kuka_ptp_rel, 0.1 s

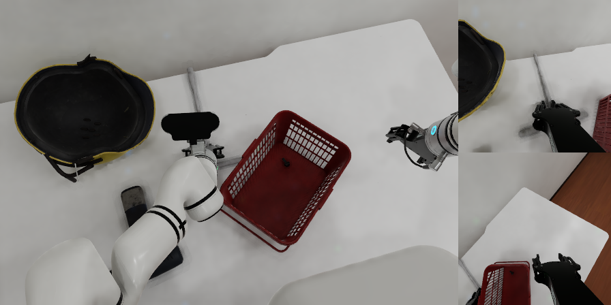R joints 96 58 -40 120 39 -27 -3, 295 -319 172, 26 -15 -95, -78 -62 -12, 61. L joints -54 -127 135 37 -12 -36 -61, 460 38 16, 54 -11 -84, -19 -98 1, 24. Camera 123 71 821, 36 -10 -93, -27 -96 0

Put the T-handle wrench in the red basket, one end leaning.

R: GRIP(62.0)
L: PTP_REL {A1 -0.14, A2 -0.24, A3 -0.14, A4 -0.48, A5 0.38, A6 -0.16, A7 -1.01}
L: GRIP(18.0)
